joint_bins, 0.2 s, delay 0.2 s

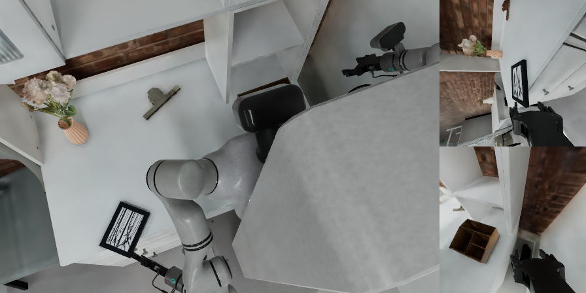R joints -15 84 -35 -109 -97 -107 144, 237 -429 219, 54 20 -82, 36 -93 1, 64. L joints 64 -117 125 31 145 -84 -107, -71 430 23, 67 64 -38, -27 -27 -92, 63. Camera -211 203 1203, 32 -12 -94, -35 -94 0

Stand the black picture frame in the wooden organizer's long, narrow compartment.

128 128 128 128 128 128 128 255 122 127 125 126 126 132 130 236
